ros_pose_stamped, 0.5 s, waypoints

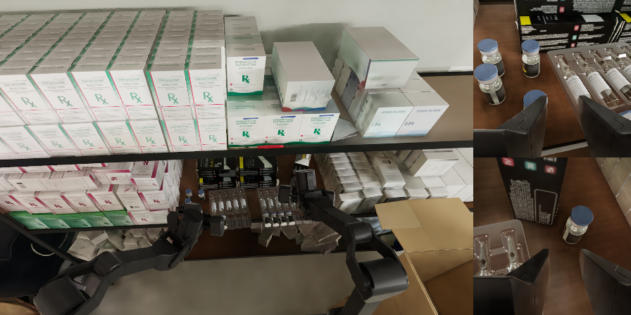R 445 -318 70, 66 -23 -71, -25 -96 8, 23. L 384 61 73, 83 -22 -51, -21 -97 8, 23. Camera -44 -36 853, 66 -4 -75, -6 -100 0
right_pose: {position: {x: 0.4451, y: -0.3176, z: 0.0699}, orientation: {x: 0.920, y: -0.103, z: 0.369, w: 0.086}}
right_gripper: {position: 0.0230}
left_pose: {position: {x: 0.3841, y: 0.0609, z: 0.0729}, orientation: {x: 0.865, y: -0.072, z: 0.488, w: 0.089}}
left_gripper: {position: 0.0235}

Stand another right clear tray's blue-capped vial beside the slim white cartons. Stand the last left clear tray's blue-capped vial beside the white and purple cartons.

right_pose: {position: {x: 0.4092, y: -0.2808, z: 0.0693}, orientation: {x: 0.995, y: -0.032, z: 0.085, w: 0.044}}
right_gripper: {position: 0.0234}
left_pose: {position: {x: 0.3811, y: 0.0248, z: 0.0722}, orientation: {x: 0.974, y: -0.008, z: 0.209, w: 0.084}}
left_gripper: {position: 0.0231}
